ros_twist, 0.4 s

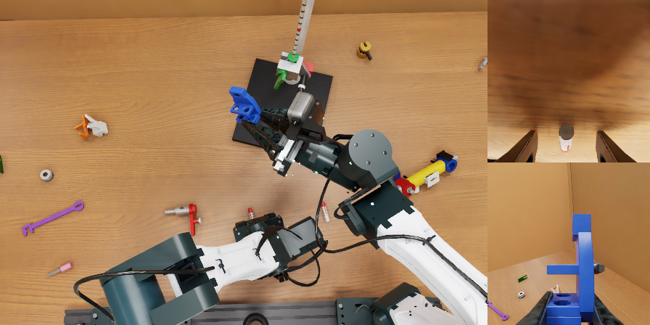R 306 20 339, 51 86 5, 86 -50 -5, 25. L 200 13 14, 50 13 -86, -25 97 0, 40. Camera 34 43 928, 32 -1 -95, -3 -100 0

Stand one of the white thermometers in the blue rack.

right_twist: {linear: {x: 0.000, y: 0.000, z: 0.000}, angular: {x: 0.00, y: 0.00, z: 0.00}}
right_gripper: {position: 0.000}
left_twist: {linear: {x: 0.001, y: 0.001, z: 0.000}, angular: {x: -0.02, y: 0.00, z: 0.00}}
left_gripper: {position: 0.000}
